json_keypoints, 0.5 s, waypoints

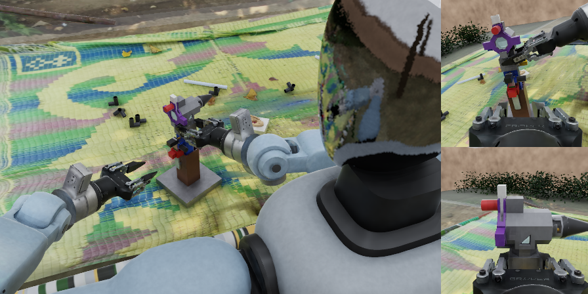R 590 88 214, 87 42 -26, 43 -90 0, 43. L 487 206 187, 57 -75 -34, -82 -53 -22, 39. Camera -243 272 883, 71 -24 -66, -32 -95 0
{"right": {"points": [485.4, 38.3, 244.9, 576.4, 116.6, 213.8, 603.5, 59.8, 213.6]}, "left": {"points": [419.0, 296.4, 227.9, 463.2, 191.0, 181.0, 511.5, 221.9, 193.9]}}

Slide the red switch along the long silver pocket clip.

{"right": {"points": [487.1, 36.2, 229.2, 588.1, 93.6, 197.7, 596.5, 75.5, 197.7]}, "left": {"points": [419.0, 296.4, 228.1, 463.1, 190.9, 181.0, 511.8, 222.1, 194.1]}}
